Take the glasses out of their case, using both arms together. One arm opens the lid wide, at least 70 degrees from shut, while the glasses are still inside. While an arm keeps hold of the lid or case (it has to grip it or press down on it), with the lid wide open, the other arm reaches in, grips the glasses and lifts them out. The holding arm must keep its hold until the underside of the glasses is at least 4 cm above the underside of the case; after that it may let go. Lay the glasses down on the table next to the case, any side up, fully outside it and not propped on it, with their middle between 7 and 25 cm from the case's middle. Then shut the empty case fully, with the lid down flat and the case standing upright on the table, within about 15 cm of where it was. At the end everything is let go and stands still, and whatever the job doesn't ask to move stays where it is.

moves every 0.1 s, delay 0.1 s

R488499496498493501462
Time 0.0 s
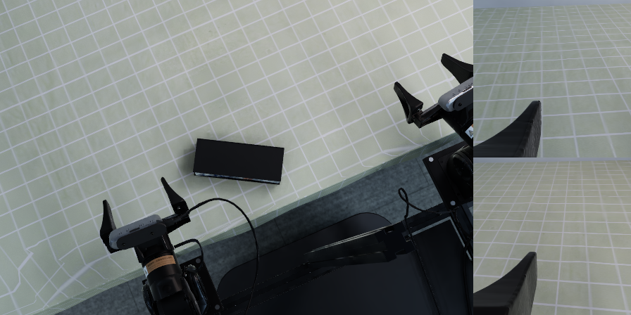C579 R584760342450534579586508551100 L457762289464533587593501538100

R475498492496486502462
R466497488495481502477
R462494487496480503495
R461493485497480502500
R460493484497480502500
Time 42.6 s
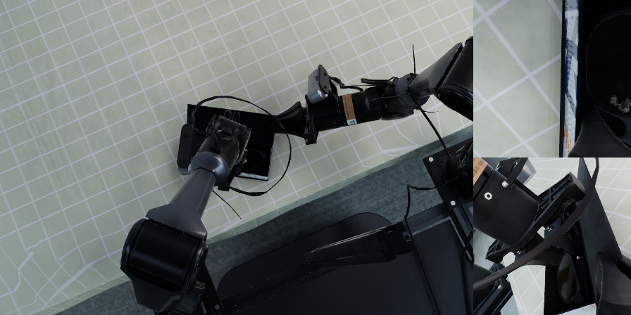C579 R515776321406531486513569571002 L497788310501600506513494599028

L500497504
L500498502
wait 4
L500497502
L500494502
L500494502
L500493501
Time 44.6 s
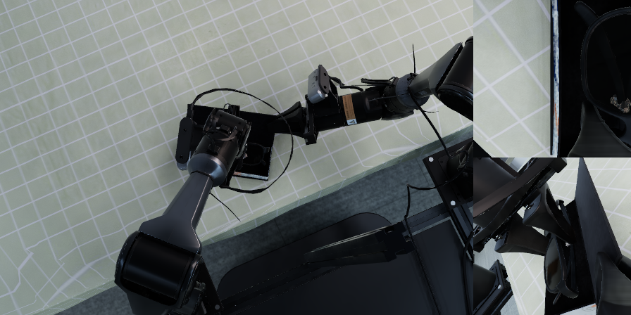C579 R515776321406531486513569572002 L497780311501600507512493599028

L501492500
L501495500
L501497500
hold
hold
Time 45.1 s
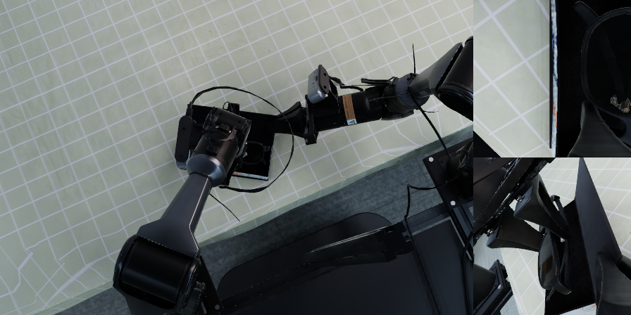C579 R515776321406531486513569572002 L497778311501600507512493599028

hold
L491494502
L482488503
L470487502
L462488500
L469493499
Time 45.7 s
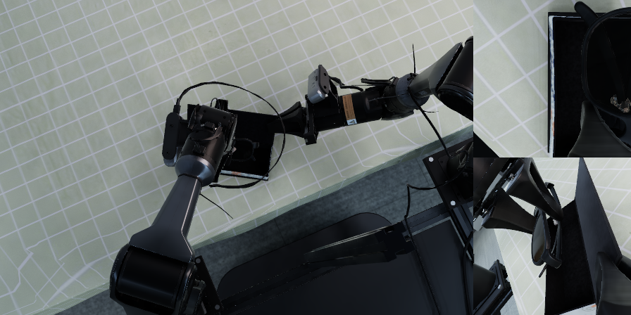C579 R515776321406531486513569572002 L488774312501600508511492599028

R500499499505500499499 L468498497
R500498497510500498499 L464501495
R501498497513500497499 L463503494
R501498496514500497499 L462504493
R502498495514500497499 L461504493
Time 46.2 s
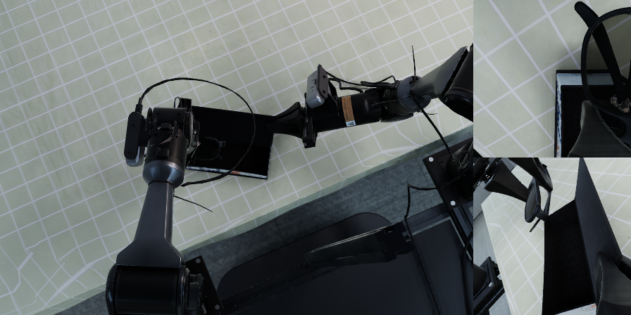C579 R515775321407534490513559580002 L473773312501600508511492599028

R502499495513501497499 L463504493
R503499495514501497499 L463505493
R503500494515501497499 L461507493
R503500495514500497499 L464508494
R502500495515500497499 L472520496
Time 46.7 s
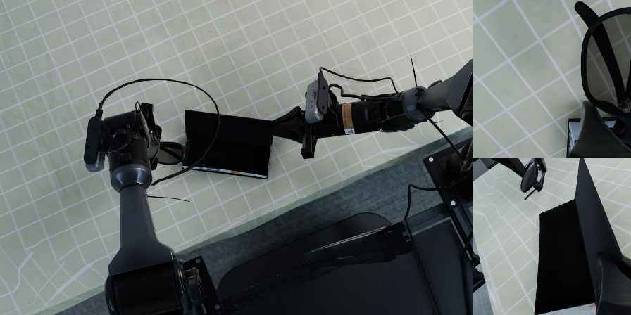C579 R515774319408538497514541590002 L457774309501600508511492599028

R502500495515500497499 L479529498
R503500495513501497499 L485530499
R503500495512501497499 L491528500
R503500496511501497499 L495525501
R503501496510500497499 L498523501
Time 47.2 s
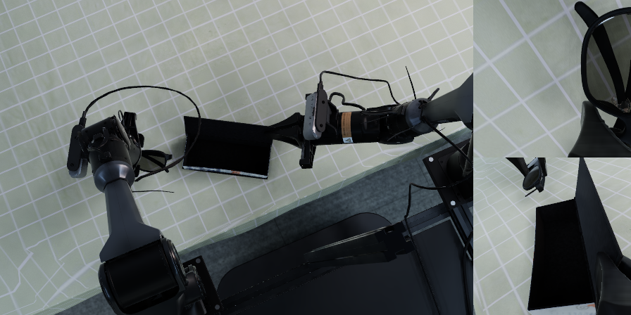C579 R514773318409541504515523596002 L451783308502600506512493599028

R503501497509500498499 L499521501
R503501497506500498499 L499516501
R503501497506500498499 L499514501
R503501496507501498499 L499514501
R503501496508500498499 L500515500
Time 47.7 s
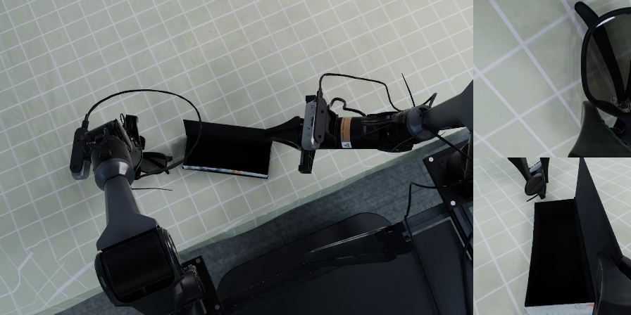C579 R514773317409541509515511598002 L451787308502600507512493599028

R503501496509500498499 L500515500
R503501496508500498499 L500514500
R503501497504500498499 L500511500
R503501498 L500508500
R503501498 L500506500
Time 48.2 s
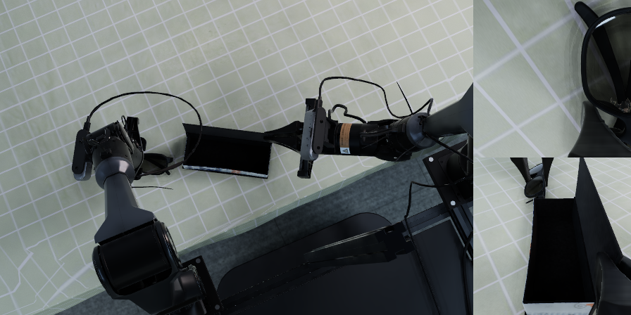C579 R514773316410542513515502599002 L451790308502600507512493599028

R503501498 L500506499
R503501498 L500506499
R503501498 L500506500
R503501498 L500506500
R503501499 L500506499
R503501498 L500506500
R503501498 L500506500
R503501498 L500506500
R503501498 L500506500
R503501499 L500506500
R503501499 L500504499
R503501498 L500503499
